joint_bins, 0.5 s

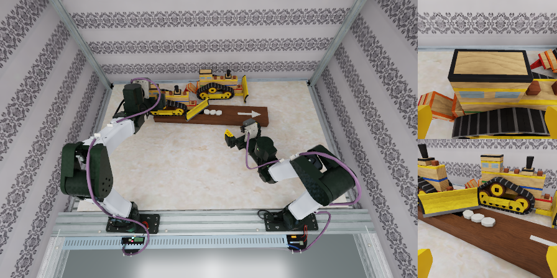R joints 28 94 21 68 3 0, 358 -117 131, 89 44 -10, 44 -90 1, 93. L joints -3 95 63 5 -3 -3, 494 262 182, 88 -4 -47, -4 -100 2, 92. Camera -102 2 848, 49 1 -87, -1 -100 -1

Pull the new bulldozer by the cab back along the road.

128 128 128 128 128 128 254 128 134 134 135 126 130 253
